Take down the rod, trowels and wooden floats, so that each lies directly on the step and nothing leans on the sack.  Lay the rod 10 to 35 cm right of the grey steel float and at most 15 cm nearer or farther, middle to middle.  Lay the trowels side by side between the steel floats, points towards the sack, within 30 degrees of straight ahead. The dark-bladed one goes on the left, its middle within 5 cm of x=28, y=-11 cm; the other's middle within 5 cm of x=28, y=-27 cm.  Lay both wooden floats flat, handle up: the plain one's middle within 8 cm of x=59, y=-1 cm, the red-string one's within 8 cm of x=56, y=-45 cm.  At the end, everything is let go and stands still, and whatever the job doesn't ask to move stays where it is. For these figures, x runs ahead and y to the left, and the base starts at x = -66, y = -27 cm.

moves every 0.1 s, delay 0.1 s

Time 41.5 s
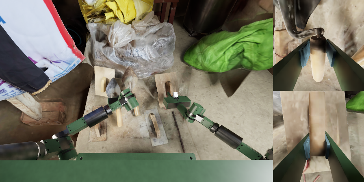C554 R562693386488549587599504512021e633640269 L470698360476594524595519524031e426637289 E500554

R501502495493501499490 L502505489496501498490
R501502496492501499490 L502506488496501498490
R501504495489500498490 L503505487494501497490
R501503495489500498490e498497509 L502505488494501497490
R500503496489500498490e494499508 L503506488494501497490
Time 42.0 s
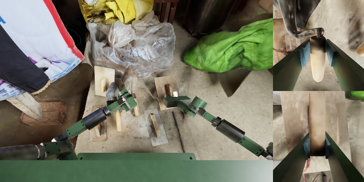C554 R563695383491564576599503510021e634636274 L470701354480597516596517521031e425639286 E500554

R501505495488501498490 L504506487493501496490
R500503497489501499490 L503505489494501497490
R500503499489501499490 L503505489495501497490
R500505499488501498490 L504506488494501496490e494500502
R499504500489500499490e489498512 L504506489494501496490e494499504
